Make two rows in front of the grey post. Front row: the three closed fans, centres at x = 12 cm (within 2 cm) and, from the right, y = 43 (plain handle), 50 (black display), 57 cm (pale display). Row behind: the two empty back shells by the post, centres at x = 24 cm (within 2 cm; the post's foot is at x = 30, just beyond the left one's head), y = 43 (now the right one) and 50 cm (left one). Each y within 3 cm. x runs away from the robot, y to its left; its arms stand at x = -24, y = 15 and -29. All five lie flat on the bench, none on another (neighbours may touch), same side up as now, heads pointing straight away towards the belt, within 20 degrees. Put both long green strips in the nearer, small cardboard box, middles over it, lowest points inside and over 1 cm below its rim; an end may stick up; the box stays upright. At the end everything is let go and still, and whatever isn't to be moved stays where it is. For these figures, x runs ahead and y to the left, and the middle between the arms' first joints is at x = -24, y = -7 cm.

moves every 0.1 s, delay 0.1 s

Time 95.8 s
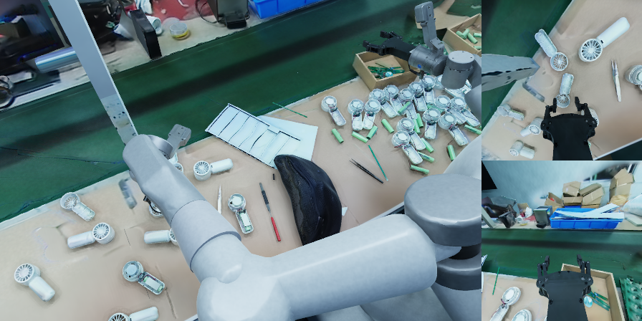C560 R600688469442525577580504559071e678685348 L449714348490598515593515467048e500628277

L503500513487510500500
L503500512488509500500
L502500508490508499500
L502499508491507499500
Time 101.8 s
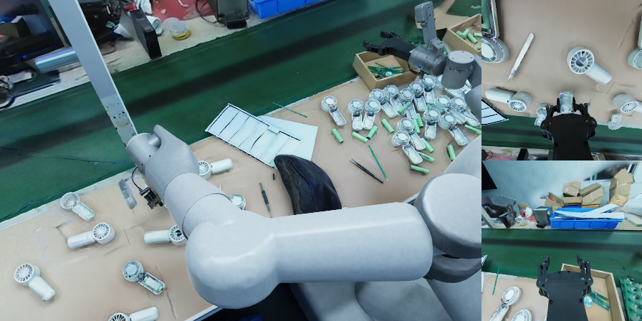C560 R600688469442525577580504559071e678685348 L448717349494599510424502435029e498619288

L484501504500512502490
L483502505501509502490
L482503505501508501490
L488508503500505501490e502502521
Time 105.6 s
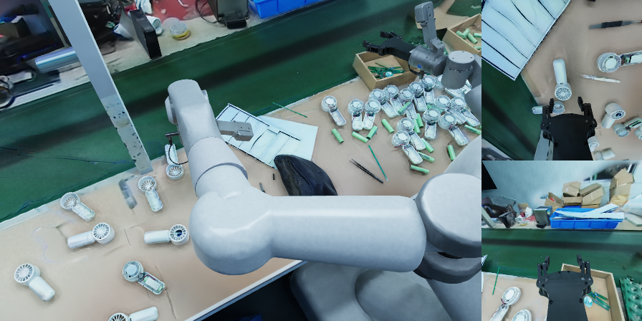C560 R600688469442525577580504559071e678685348 L469713370498600502525502403063e499622300

L504499503499496498500
Le500495503
Le500494501
L498498501
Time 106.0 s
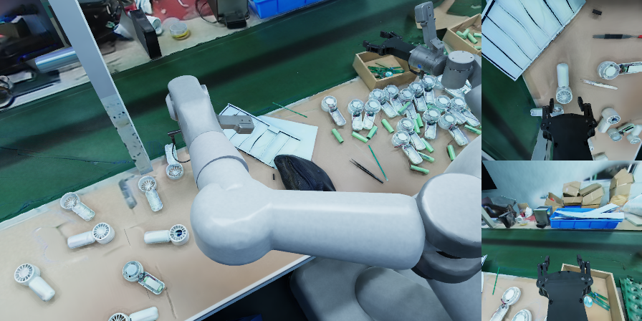C560 R600688469442525577580504559071e678685348 L471713371501600500531500405063e499622302

L499498502
L499498501
hold
hold
hold
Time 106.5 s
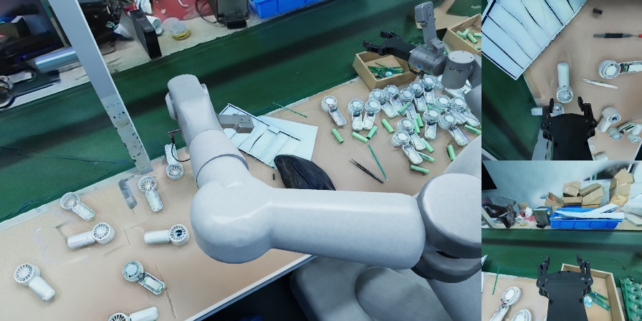C560 R600688469442525577580504559071e678685348 L470713371501600500530500405063e499621303

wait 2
L500505501
L500510502
L502519501
L502524500
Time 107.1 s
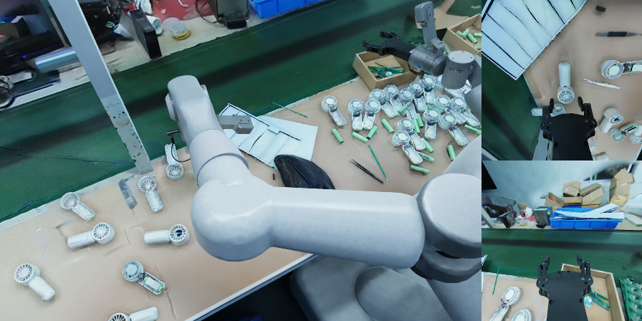C560 R600688469442525577580504559071e678685348 L470715372500600501530501405063e499622304

L502522499
L501518499
L501513499e501499506
L502509499e501496505
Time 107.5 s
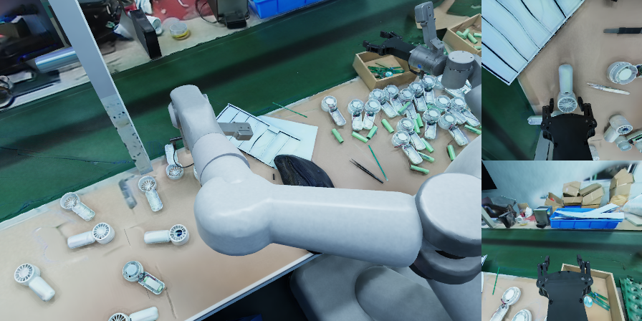C560 R600688469442525577580504559071e678685348 L470723372500600500530500405063e500625306

L499503500500500501460
L500500501500500501460
L501500500500500500460
L500500500500500500460
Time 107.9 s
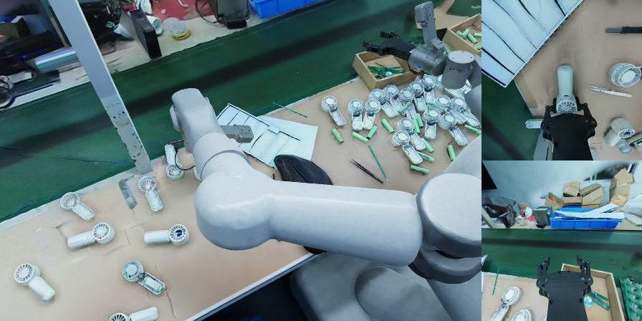C560 R600688469442525577580504559071e678685348 L470724372500600500530500405048e500624307

L500500500500500500460
L500500500500500500460
L500492500
L500484500
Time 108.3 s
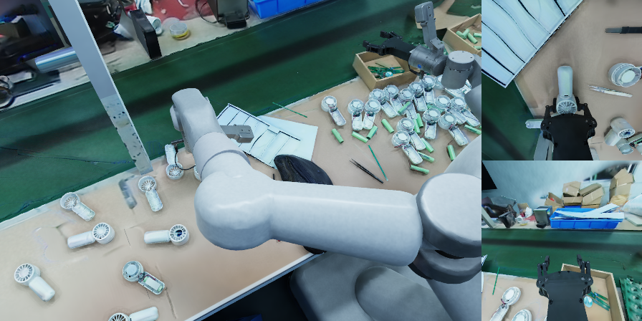C560 R600688469442525577580504559071e678685348 L470724371500600500530500405048e500623307

L500480501
L500481502
L500489502
L499496501
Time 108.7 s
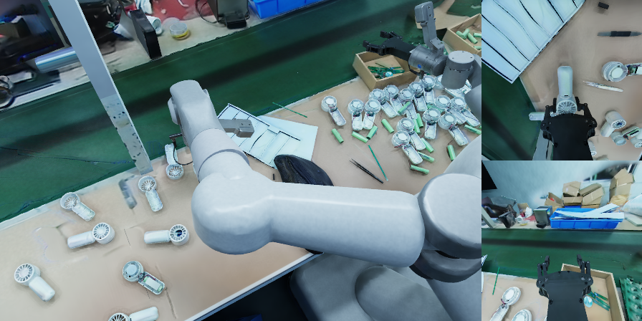C560 R600688469442525577580504559071e678685348 L470717372500600500530500405048e500621305

hold
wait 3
L500494499500501500490
L500488498500503500490
L497488492500513500490
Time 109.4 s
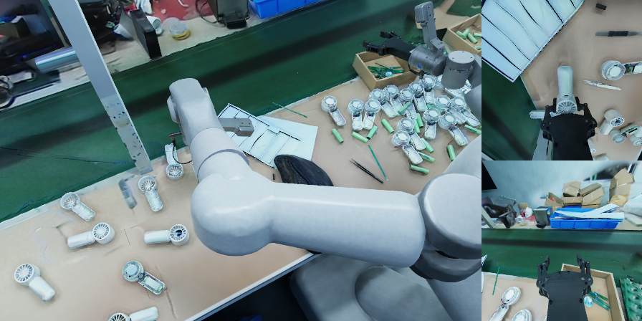C560 R600688469442525577580504559071e678685348 L470715371500600500529500404048e499620304

L495492486500522500490
L493497479500528500490
L493499477501533500490
L493500475500534500490
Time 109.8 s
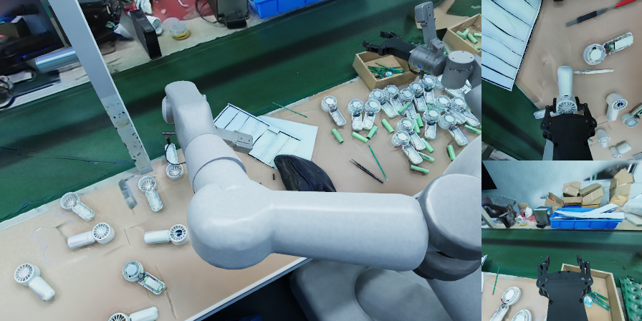C560 R600688469442525577580504559071e678685348 L468713365500600500494500400048e498617299

L493500475500533499490e499493485
L493500477500533499490e499494485
L492499475500533500490
L495500477500531500490
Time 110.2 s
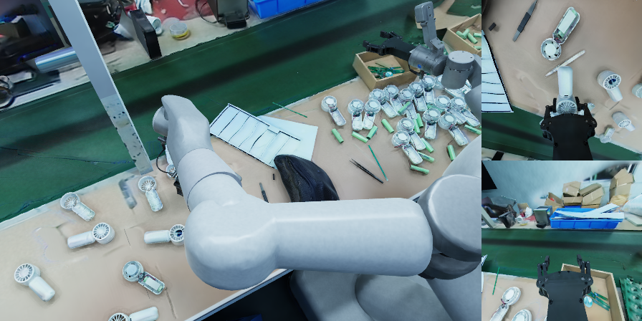C560 R600688469442525577580504559071e678685348 L465713355499600500446500416048e498616292

L496500479500529499490
L498502482500525498490
L499504483500522498490
L501513488500515499490
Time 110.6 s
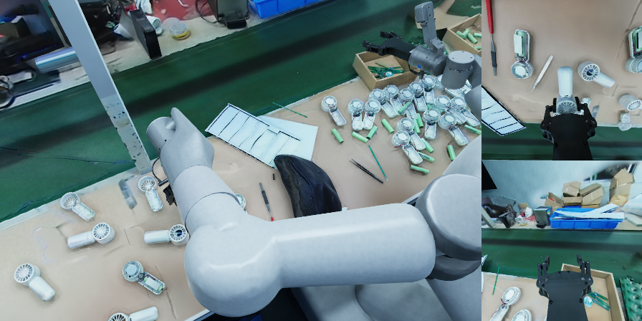C560 R600688469442525577580504559071e678685348 L462713348499600501417500445048e498617286

L501520492499509499490
L502523497499504499490
L502523498e499499512
L502517498e500497510
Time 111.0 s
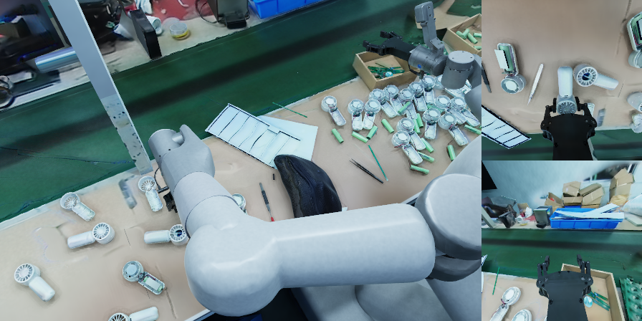C560 R600688469442525577580504559071e678685348 L462720345500600500411500455048e498618286

L499510498
L499505501500500500514
L501503500500500500512
L501502499500500500510
